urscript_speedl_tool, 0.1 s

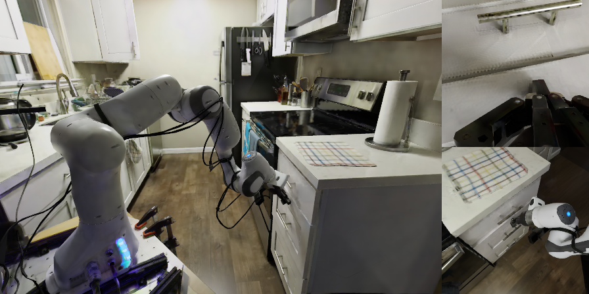R 311 611 871, 58 79 20, -4 -21 98, 0. Camera 367, -1 35 94, 100 2 0

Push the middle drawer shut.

speedl(in_tool([-0.004, 0.001, 0.000, 0.00, 0.00, 0.00]), a=5)
rq_move(255)
